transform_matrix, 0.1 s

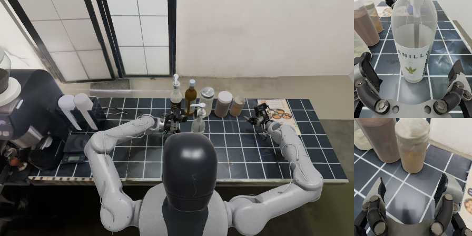R 597 -434 109, 80 46 -38, 50 -87 0, 90. L 471 -50 138, 0 -99 -14, -100 0 0, 120. Camera -135 33 1117, 57 -1 -82, 0 -100 1
right matrix: 0.326 0.499 0.803 0.597 0.185 -0.867 0.463 -0.434 0.927 -0.002 -0.375 0.109; gripper: 0.090
left matrix: 0.005 -1.000 0.004 0.471 -0.141 -0.005 -0.990 -0.050 0.990 0.004 -0.141 0.138; gripper: 0.120

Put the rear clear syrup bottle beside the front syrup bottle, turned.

right matrix: 0.326 0.500 0.803 0.597 0.186 -0.866 0.464 -0.434 0.927 -0.001 -0.375 0.109; gripper: 0.091
left matrix: 0.006 -1.000 0.004 0.471 -0.141 -0.005 -0.990 -0.072 0.990 0.005 -0.141 0.137; gripper: 0.121
